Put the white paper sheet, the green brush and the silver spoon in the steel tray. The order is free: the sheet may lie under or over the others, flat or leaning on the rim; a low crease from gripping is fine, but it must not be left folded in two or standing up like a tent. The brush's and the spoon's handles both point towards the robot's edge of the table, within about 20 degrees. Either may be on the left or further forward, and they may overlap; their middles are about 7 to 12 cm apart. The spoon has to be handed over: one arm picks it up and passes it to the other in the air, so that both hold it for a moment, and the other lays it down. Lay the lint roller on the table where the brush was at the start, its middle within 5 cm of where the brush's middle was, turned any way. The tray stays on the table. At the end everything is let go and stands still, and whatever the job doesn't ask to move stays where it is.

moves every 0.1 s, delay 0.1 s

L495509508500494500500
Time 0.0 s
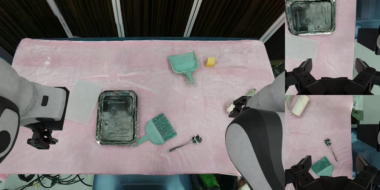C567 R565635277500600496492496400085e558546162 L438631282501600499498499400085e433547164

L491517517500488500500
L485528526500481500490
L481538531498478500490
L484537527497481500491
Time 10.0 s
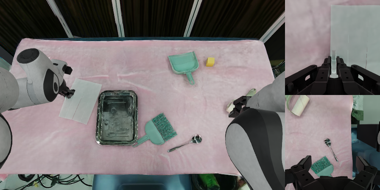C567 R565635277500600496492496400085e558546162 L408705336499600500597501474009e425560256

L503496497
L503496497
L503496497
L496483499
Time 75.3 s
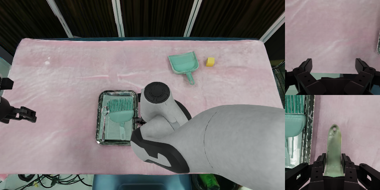C567 R507695299498600500599502514030e549548233 L395654292501600500600499503085e382563176

R501509501
R501506502
R501504503
R502503503
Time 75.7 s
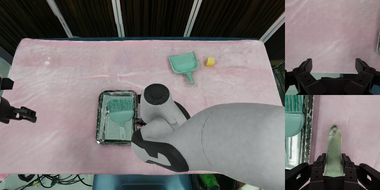C567 R507697298498600500599502514030e549549235 L395654292501600500600499503085e382563176

R502503503
R502503502
R502504502
R502504502
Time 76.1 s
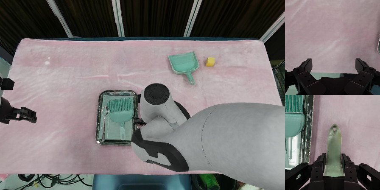C567 R507697298498600500599502514030e549549235 L395654291500600500600500503085e382563176

R502504502
R502504502
R502504502
R501503502
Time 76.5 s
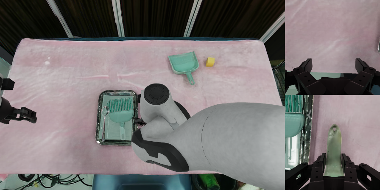C567 R507697299499600500599501514030e549549235 L395654291500600499600500503085e382562176

R500502501
hold
hold
hold
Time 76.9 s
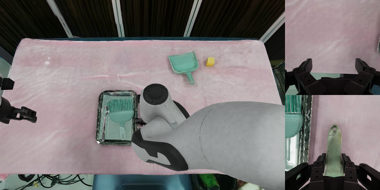C567 R508698299500600500599500514030e548549236 L395654292500600500600500504085e382562176

hold
R500505501
R501511502
R500514501
R500516501
R499513500
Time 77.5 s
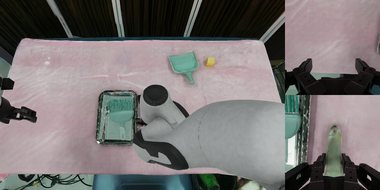C567 R508700299500600500599500514030e548550237 L395654292500600500600500504085e382562176

R499510501
R499506501
R499503501
hold
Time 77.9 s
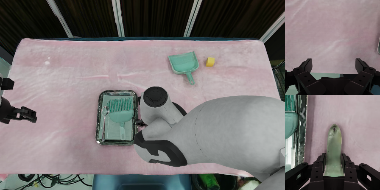C567 R508703299500600500599500514030e547552240 L395654292500600500600500504085e382562176

hold
R499501501500500500522
R499501501500500500522
R499501501500500500522
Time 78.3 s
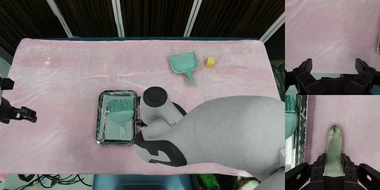C567 R508703299500600500599500514034e547552240 L395654292500600500600500504085e382562176

R499501501500500500514
hold
hold
hold
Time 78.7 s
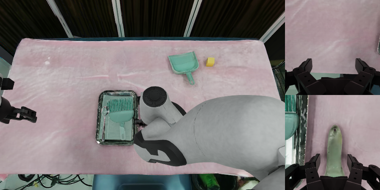C567 R508704299500600500599500514052e547552240 L395654292500600500600500504085e382562176

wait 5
R501485500
R501470500
R506450498500500500507
R512433495499500500507
R524423491499500500515
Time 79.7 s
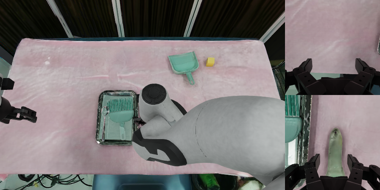C567 R507699301500600500599500514056e548550237 L395654292500600500600500504085e382562176

R534421487500499500510
R543425481500499500518
R546431477500499500511
R542442476499500500516
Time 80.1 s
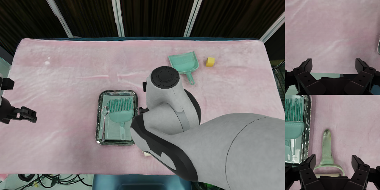C567 R514678303500600501599500514074e551542220 L395654292500600500600500504085e382562176

R536451477499500501507
R524468479499499501505
R513483481
R505494483498499503500
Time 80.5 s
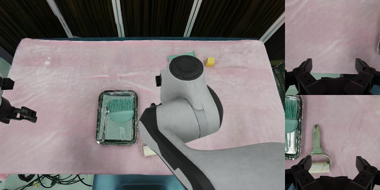C567 R524665301502600502599497513085e553539205 L395654292500600500600500504085e382562176

R502499484497499503500
R501500485497499503500
R501499486498499503500
R501498487498499503500
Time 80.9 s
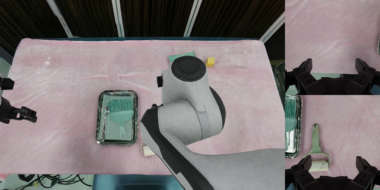C567 R525664300503600502599497513085e553539203 L395654292500600500600500504085e382562176

R501498487498499503500
R501498487498499503500
R501498487498499503500
R501498487498499503500
R501497488
R502496491
R501496494
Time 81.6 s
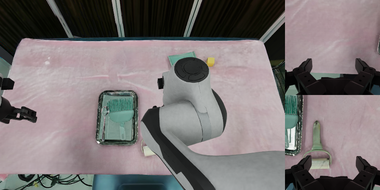C567 R525665298501600500599500514085e553539202 L395654292500600500600500504085e382562176

R500497497
R499498498
R499499498
R499499499
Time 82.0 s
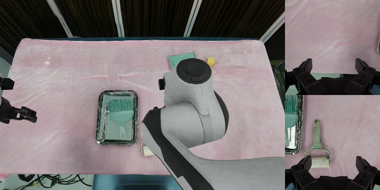C567 R525664297500600500599500514085e553539200 L395654292500600500600500504085e382562176

hold
hold
hold
hold
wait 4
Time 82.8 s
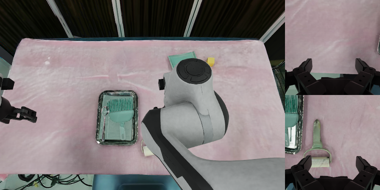C567 R525664297500600500599500514085e553539200 L395654292500600500600500504085e382562176

hold
hold
hold
hold
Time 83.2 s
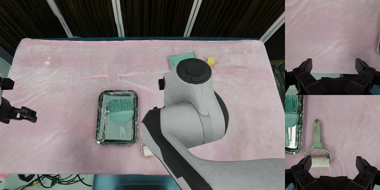C567 R525664297500600500599500514085e553539200 L395654292500600500600500504085e382562176

hold
hold
hold
hold
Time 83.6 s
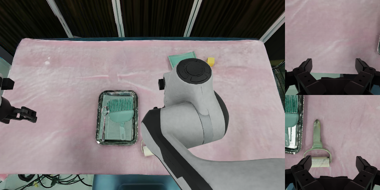C567 R525664297500600500599500514085e553539200 L395654292500600500600500504085e382562176

hold
hold
hold
hold
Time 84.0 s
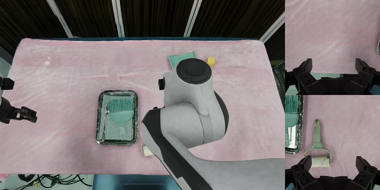C567 R525664297500600500599500514085e553539200 L395654292500600500600500504085e382562176

done
